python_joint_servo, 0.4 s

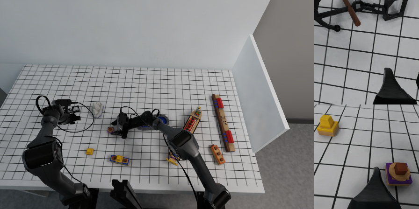R joints 40 140 -104 77 43 -108, 344 203 34, -8 87 -49, 100 9 -1, 55. L joints 20 98 -65 0 42 15, 364 435 83, 35 11 -93, 11 -99 -8, 34. Camera -101 -35 988, 54 0 -84, 3 -100 2
right.servo_j([0.705, 2.446, -1.823, 1.346, 0.756, -1.886])
right.gripper.move(0.055)
left.servo_j([0.352, 1.704, -1.142, 0.001, 0.741, 0.269])
left.gripper.move(0.034)

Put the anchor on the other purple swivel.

left.servo_j([0.412, 1.773, -1.243, -0.037, 0.686, -0.023])
